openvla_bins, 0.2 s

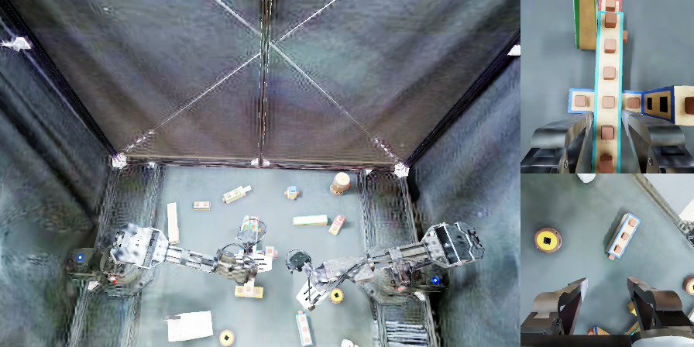R 163 382 1021, -10 61 79, -76 47 -45, 51. L -32 301 1186, 6 3 100, 100 0 -6, 31. Camera 1246, 2 -44 -90

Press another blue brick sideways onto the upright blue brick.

122 155 138 120 161 153 216 128 127 128 128 128 128 0
